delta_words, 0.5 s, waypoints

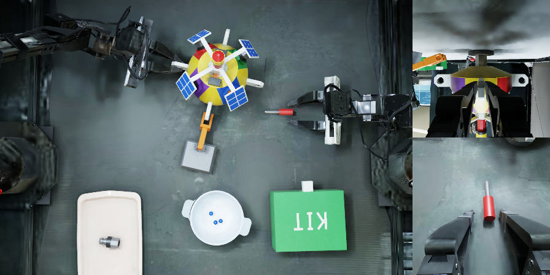R 193 894 127, -88 48 2, 3 0 100, 30. L -75 844 229, 93 29 -22, 23 0 97, 8. Camera 907, -1 100 8, 100 1 0

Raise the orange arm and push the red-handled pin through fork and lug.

R left 10 down 3 away 2 tipaway 1 close 2 L tipaway 0 close 8
